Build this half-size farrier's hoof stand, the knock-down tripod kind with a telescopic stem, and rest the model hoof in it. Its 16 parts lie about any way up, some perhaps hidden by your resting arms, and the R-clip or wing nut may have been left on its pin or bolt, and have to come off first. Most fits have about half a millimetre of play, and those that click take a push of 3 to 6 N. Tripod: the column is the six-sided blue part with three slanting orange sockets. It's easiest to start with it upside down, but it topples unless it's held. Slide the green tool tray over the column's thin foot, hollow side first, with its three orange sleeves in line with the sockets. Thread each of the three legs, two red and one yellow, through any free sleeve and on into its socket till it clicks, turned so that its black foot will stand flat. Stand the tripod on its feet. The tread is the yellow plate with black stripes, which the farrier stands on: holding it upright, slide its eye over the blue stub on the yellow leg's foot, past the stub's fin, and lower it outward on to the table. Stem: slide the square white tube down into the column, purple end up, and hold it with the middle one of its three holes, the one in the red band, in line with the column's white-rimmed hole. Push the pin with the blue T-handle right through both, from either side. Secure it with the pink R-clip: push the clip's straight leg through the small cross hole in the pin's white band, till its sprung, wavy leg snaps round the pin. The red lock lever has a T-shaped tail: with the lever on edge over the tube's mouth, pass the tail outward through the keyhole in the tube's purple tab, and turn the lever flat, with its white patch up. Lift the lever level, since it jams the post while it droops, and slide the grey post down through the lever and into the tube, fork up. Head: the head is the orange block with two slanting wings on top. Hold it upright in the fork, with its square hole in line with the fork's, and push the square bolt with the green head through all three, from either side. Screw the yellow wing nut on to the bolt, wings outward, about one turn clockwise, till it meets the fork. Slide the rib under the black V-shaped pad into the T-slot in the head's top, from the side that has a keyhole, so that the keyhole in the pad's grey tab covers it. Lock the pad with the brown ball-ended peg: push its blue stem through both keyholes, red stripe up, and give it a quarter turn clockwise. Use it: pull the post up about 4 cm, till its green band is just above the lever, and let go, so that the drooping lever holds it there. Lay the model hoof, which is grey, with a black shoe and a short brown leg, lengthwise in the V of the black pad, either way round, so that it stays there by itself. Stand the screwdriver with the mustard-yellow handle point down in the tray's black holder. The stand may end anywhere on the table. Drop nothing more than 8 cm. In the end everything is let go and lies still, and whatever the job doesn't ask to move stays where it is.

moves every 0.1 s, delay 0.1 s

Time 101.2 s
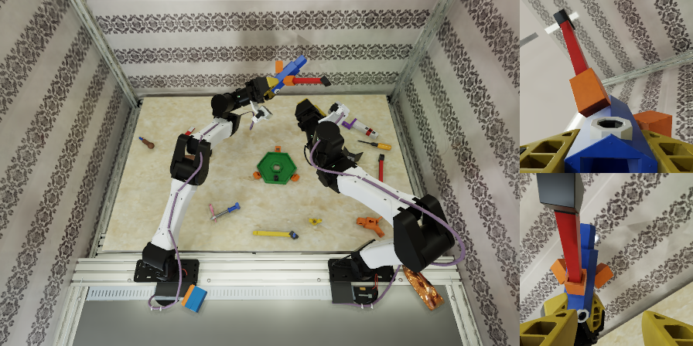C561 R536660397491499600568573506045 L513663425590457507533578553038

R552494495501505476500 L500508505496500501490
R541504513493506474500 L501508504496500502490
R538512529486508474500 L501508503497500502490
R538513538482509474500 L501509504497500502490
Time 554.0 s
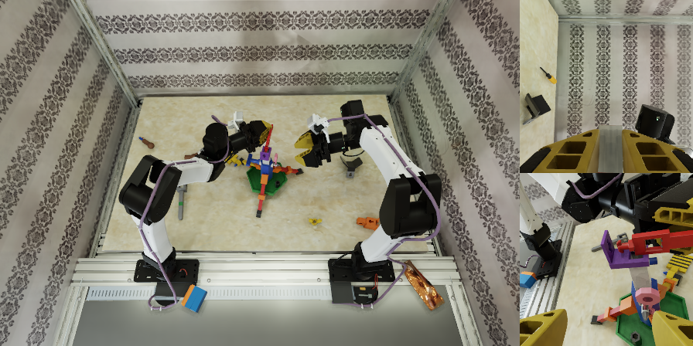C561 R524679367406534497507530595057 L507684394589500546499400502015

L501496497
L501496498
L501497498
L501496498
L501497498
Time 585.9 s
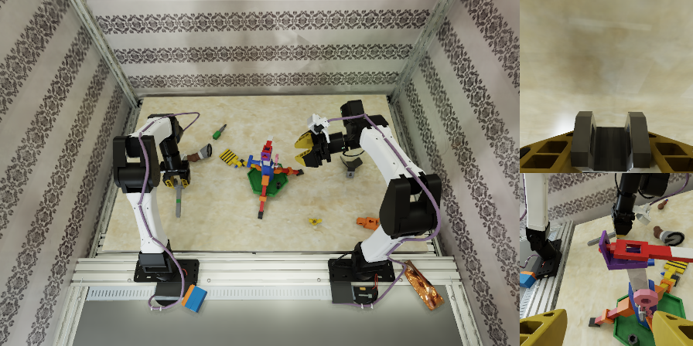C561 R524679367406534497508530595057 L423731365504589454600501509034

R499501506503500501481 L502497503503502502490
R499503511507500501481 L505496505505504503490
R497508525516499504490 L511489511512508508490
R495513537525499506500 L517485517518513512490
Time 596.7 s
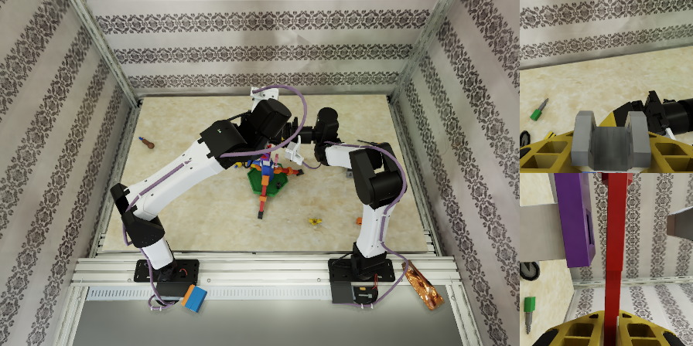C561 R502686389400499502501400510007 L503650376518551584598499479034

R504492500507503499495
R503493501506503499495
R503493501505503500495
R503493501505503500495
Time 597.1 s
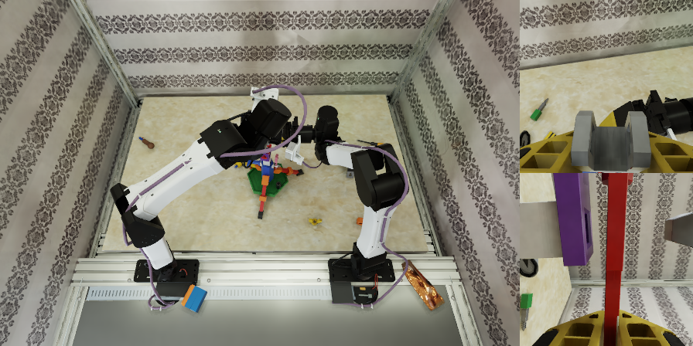C561 R502686389400500502500400506007 L503650376518551584598499479034

R503494501504503500495
R502495500502502500495
R502497500
R502498500
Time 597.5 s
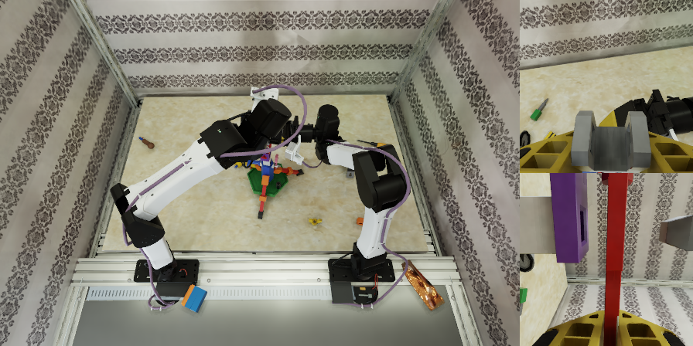C561 R502685389400500503500400502007 L503650376518551584598499479034

hold
hold
hold
hold
hold
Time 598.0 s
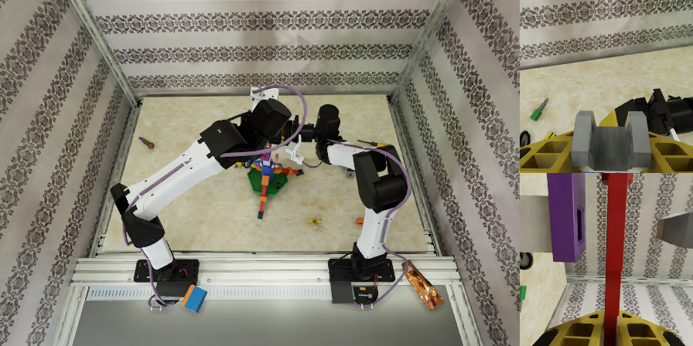C561 R503684389400500504500400501007 L503650376518551584598499479034

hold
hold
hold
hold
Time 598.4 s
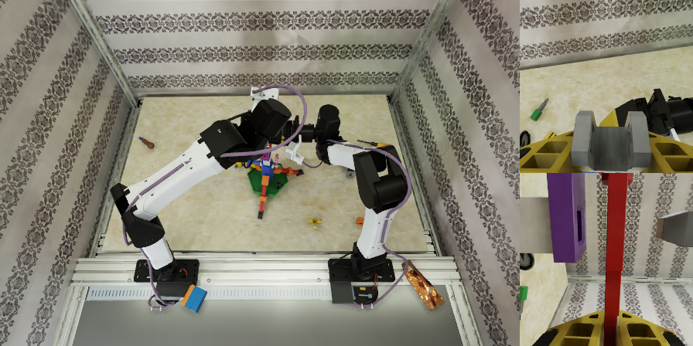C561 R503684389400500505500400502007 L503650376518551584598499479034

R499499498
R498499498501500500495
R497499498
R497499497502500500495
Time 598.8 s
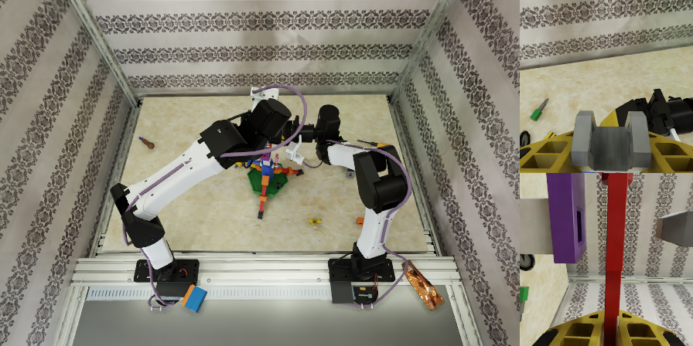C561 R503684389400500505500400503007 L503650376518551584598499479034

R497499498
R498499499
R498499500
R498499500
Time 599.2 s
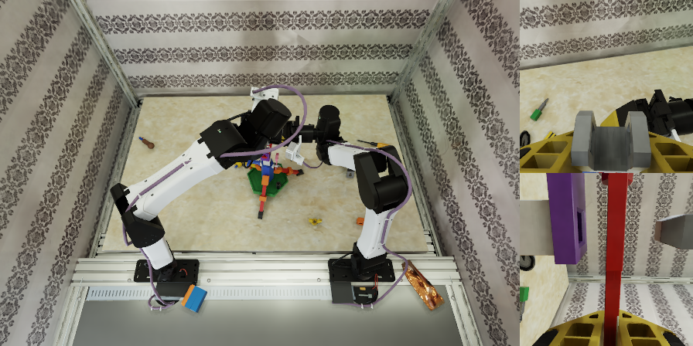C561 R503684389400500505500400503007 L503650376518551584598499479034

R498499500
R498499500
R498499500
hold
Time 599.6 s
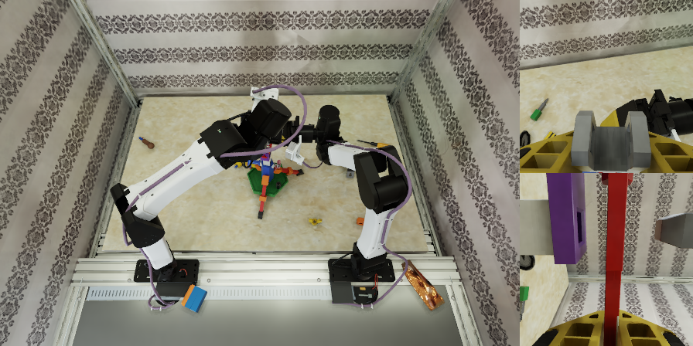C561 R503684389400500505500400503007 L503650376518551584598499479034

hold
hold
hold
L499501500
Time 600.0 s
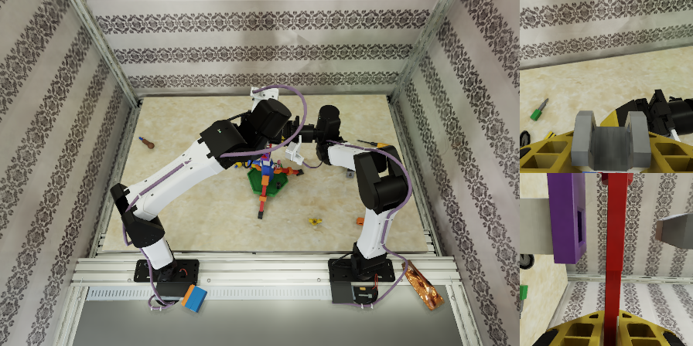C561 R503684389400500505500400502007 L503650376518551584598499479034

L497502499501500499490
L497505499501501498490
L497508500
L500509502
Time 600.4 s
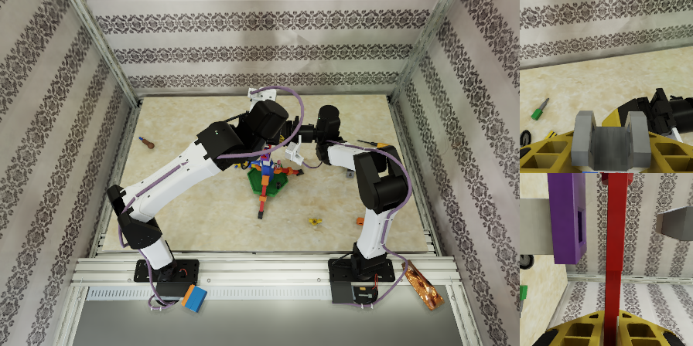C561 R503684389400500505500400502007 L502650375519551584598499479034

L504510503
L505510503
L505507502
L504505502
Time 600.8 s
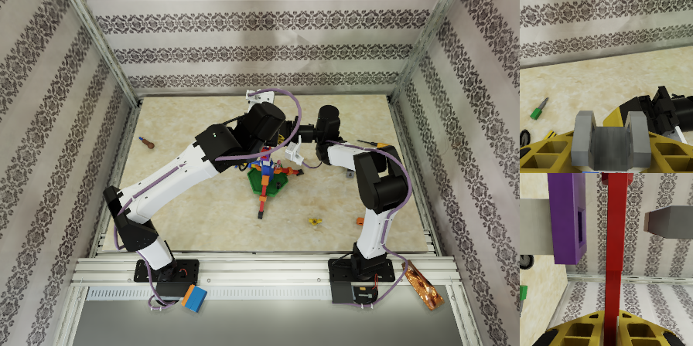C561 R503684389400500505500400502007 L501651375519551584598498479034

L504505502
L503505502
L503505501
L502503501
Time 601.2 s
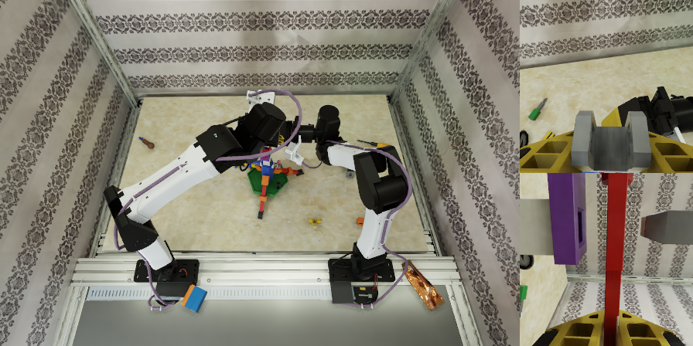C561 R503684389400500505500400502007 L502652375520551584598498478034

hold
hold
hold
hold
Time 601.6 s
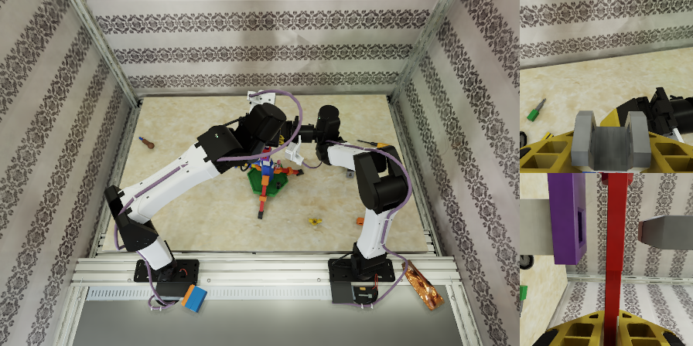C561 R503684389400500505500400502007 L502652376520550584598497478034

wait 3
L500503500
L500504500
L499504500
L499503500
L499501500
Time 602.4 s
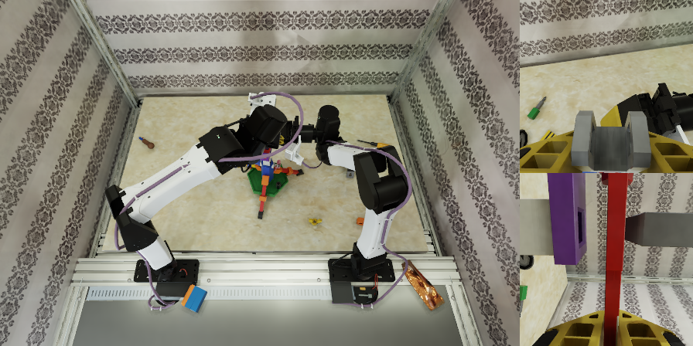C561 R503684389400500505500400502007 L502654376519551584598499478034

L499500500
L499499500
L499499500
L498499500
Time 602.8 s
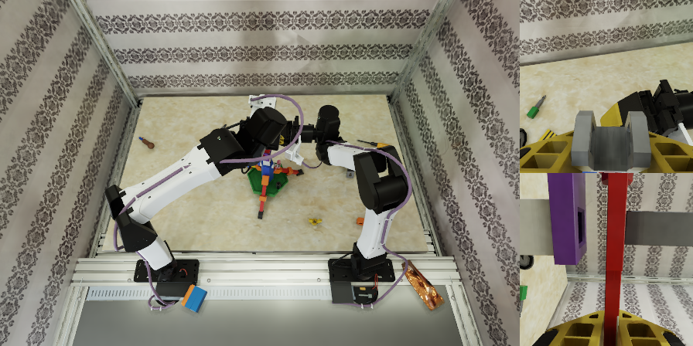C561 R503684389400500505500400502007 L502656376520551584598499478034

L498499500
L498499500
hold
hold
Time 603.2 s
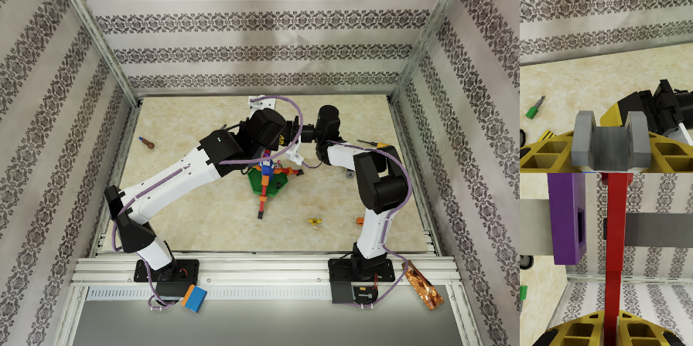C561 R503684389400500505500400502007 L502656376520551584598498478034

hold
hold
hold
hold
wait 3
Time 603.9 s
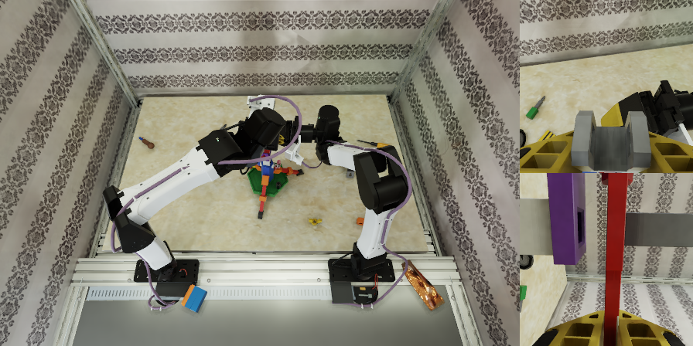C561 R503684389400500505500400501007 L502656376520550584598498478034

hold
L500501500
L500502500
L500504501499499499490
L499505502
L499507501
L499508501
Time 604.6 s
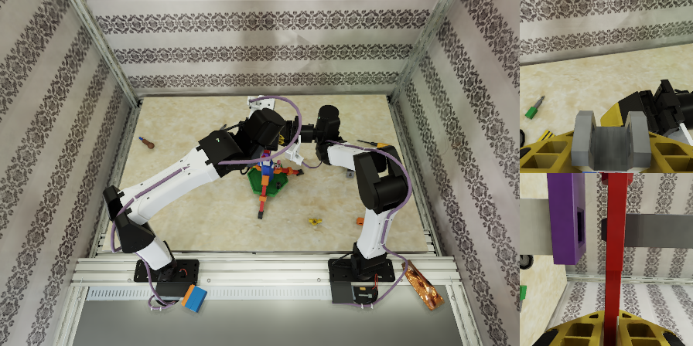C561 R503684389400500505500400501007 L502657376520551584598497478034

L499507500
L499506500
L499507500
L499507500
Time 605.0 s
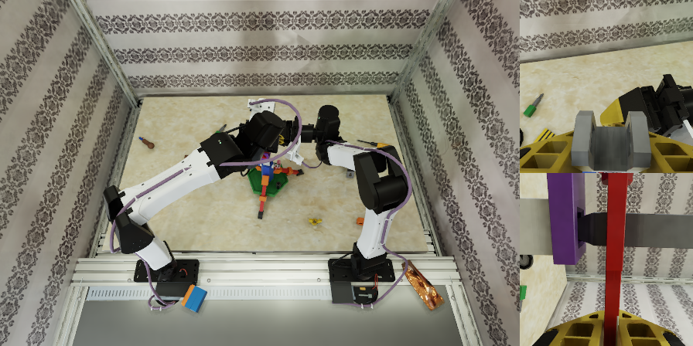C561 R502684389400500505500400501007 L502659376520551584597498478034

L499506500
L499504500
L499502500
hold
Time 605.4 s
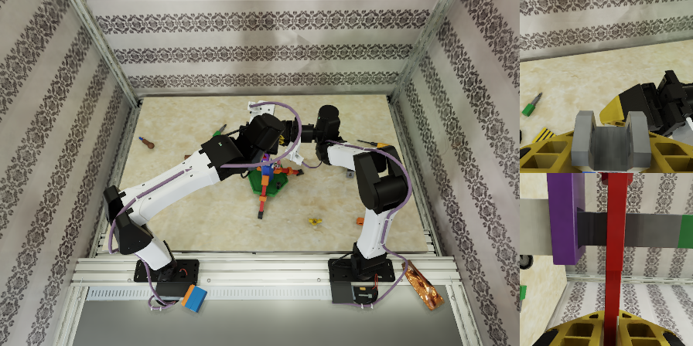C561 R502684389400500505500400501007 L502661376520551584597497478034

hold
hold
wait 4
L500502500500499501490
L500503500
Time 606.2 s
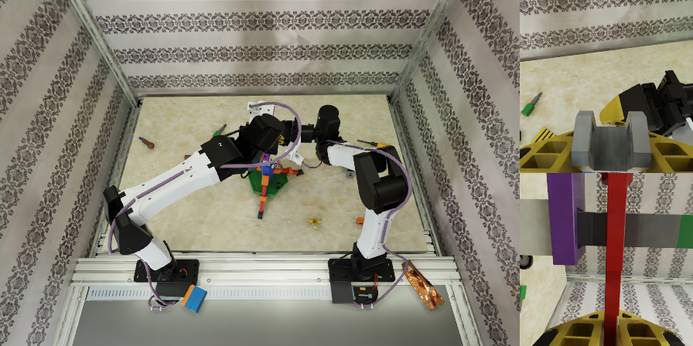C561 R502684389400500505500400501007 L502661376520551584598497478034

L501505500500500502490
L502507499501500503490
L502510499
L502510499
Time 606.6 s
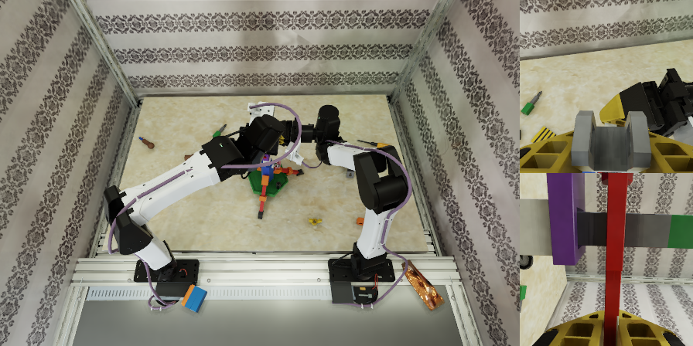C561 R502684389400500505500400501007 L502663376520551583598497478034

L500511501
L499510501
L499510500
L500508499
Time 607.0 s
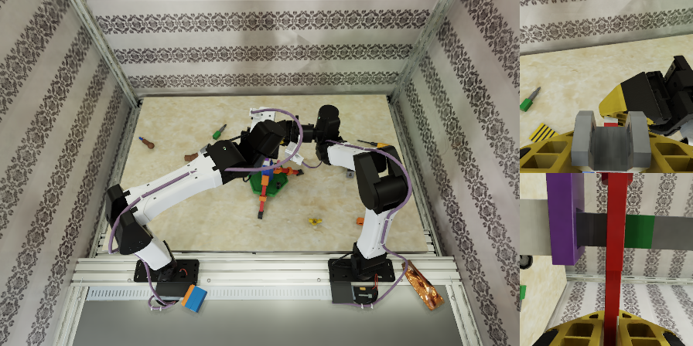C561 R502684389400500505500400501007 L502668376519552583598498479034

L500508499
L499509500
L499509500
L499508500
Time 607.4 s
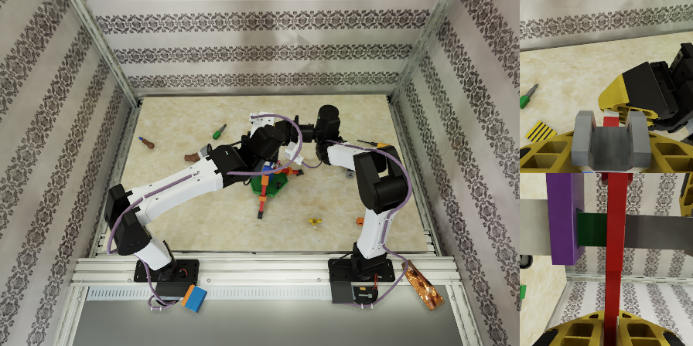C561 R502684389400500506500400501007 L502672376519552583598498479034

L500504500
L500503500
L499503500
L499505500
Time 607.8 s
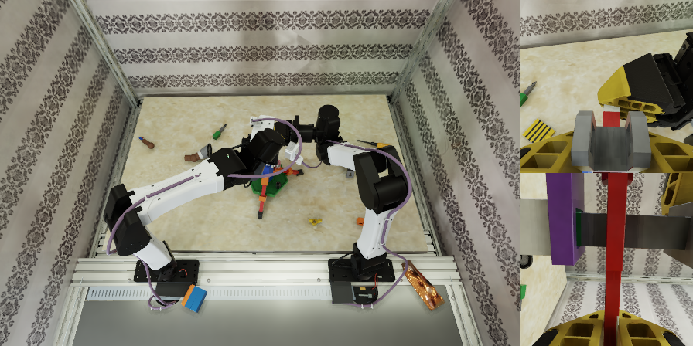C561 R502684389400500506500400501007 L502675376519552583598497479034

L499505500502500501490
L499505499
hold
hold
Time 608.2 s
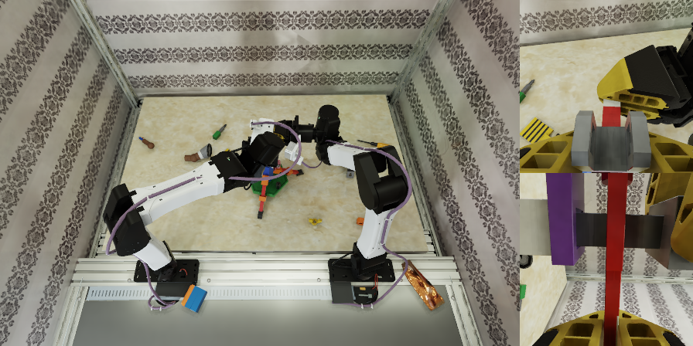C561 R502684389400500506500400501007 L502678376520552583598497479034

hold
hold
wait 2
L499500500501500502521
L499500500501500502521
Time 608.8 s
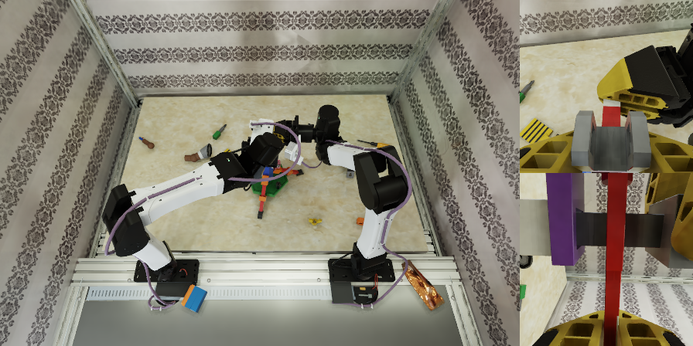C561 R502684389400500506500400501007 L502678376520551584598497479034

L499500500501500501519
hold
L503499499
L503498499
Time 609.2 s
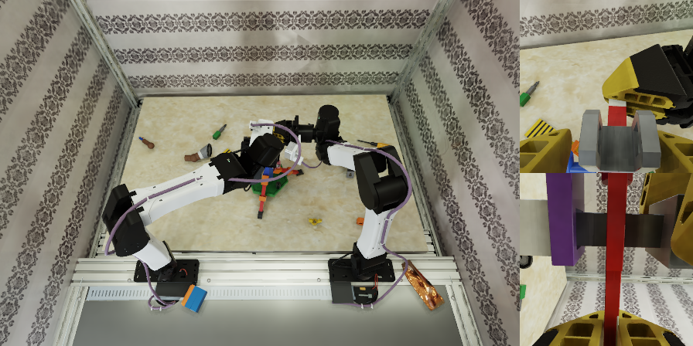C561 R502684389400500506500400501007 L501678376518550584598499480053

L502496495
L501493491
L498488481
L494484473
L491487474
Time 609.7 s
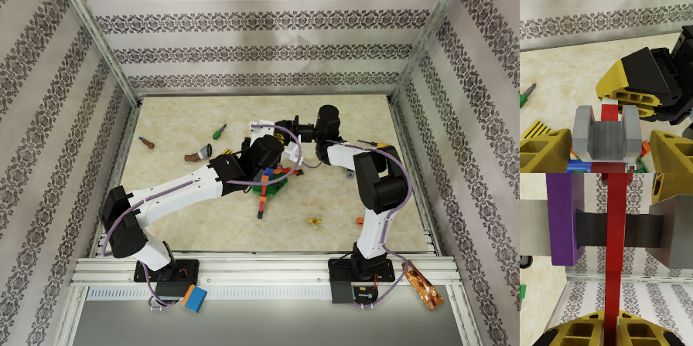C561 R502684389400500506500400501007 L502675373521549585597498477053

L489492478497498502500
R500500500500500500532 L490500488496497503500
R500501500500500500532 L492504494496497503500
R500500500500500500522 L494503497497497501500
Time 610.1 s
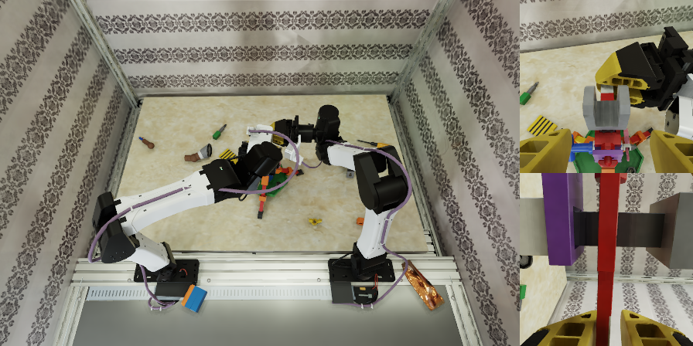C561 R502684389400500506500400501026 L501672367521549585597498476054

L496500498498498500500
L497500499
L497500498
R505501500 L498499499
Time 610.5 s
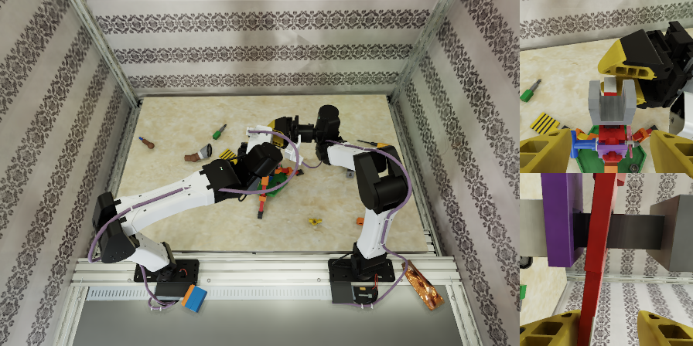C561 R502684389400500506500400501037 L500672367520550584597499477054

R509501500 L499498499
R519501499 L500497500
R529501497 L500498500
R535502498494501499513
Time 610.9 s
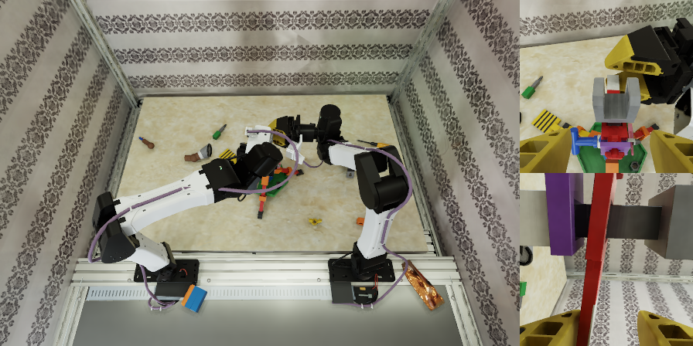C561 R505684390400500507500400501037 L499672366519551584598498478054

R534500497490502499513
R528497499480505500507
R524500501470508501500
R523506504461511502500
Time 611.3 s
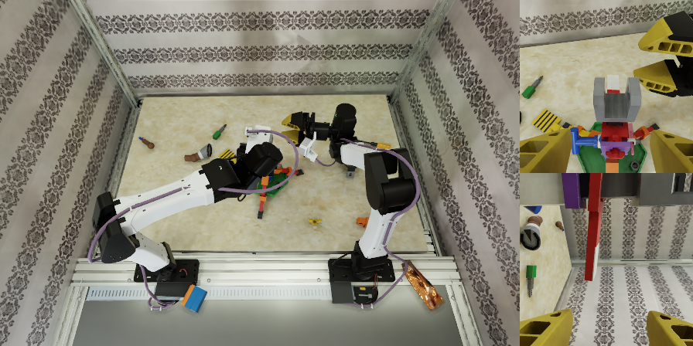C561 R516683393401500513501400509050 L499672366519551584598499478054

R524510508456514502500
R526512511453517503500
R528513512452519504500
R529515510452520505500
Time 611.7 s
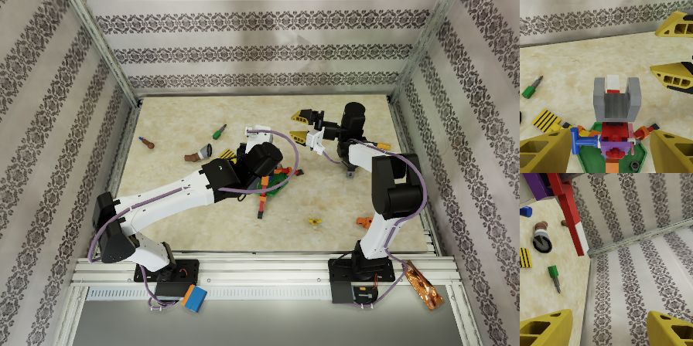C561 R523683395403504524507410542050 L499672366519551584598499478054

R530516509452521506500
R530518506452521507500
R530519505453522508500
R531520502453522510500
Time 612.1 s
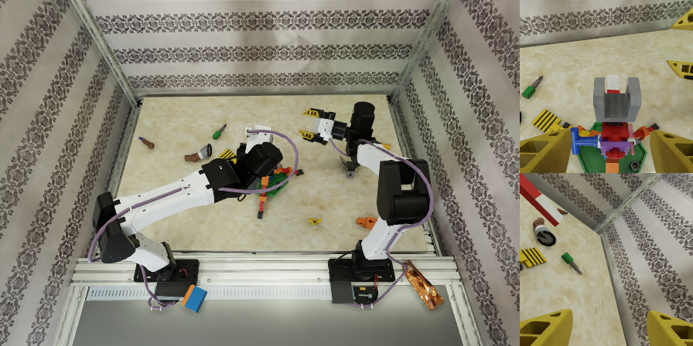C561 R532685400409512541524434572050 L499672366519551584598499478054

R532521500454523511500
R533522497455523511500
R532521496456524512500
R532522493457524513500
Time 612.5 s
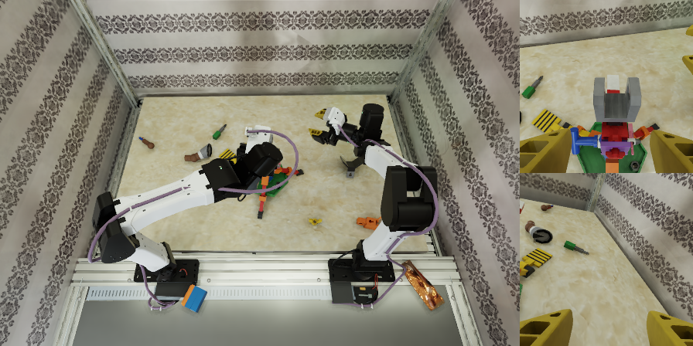C561 R541688401418522553546470583050 L499672366519551584598499478054

R532522490458525513500
R522519490469518510500
R512514491480511506500
R504511491488505503500
